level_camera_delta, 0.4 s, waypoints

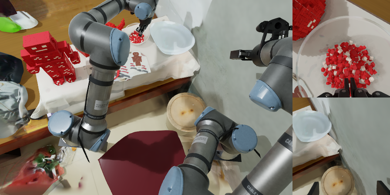R 382 605 403, 4 87 50, 100 1 -9, 88. L -22 990 828, -24 97 -9, 53 21 82, 6. Camera 1039, 2 93 37, 100 -2 0

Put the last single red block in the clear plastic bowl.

L498498501500500500494
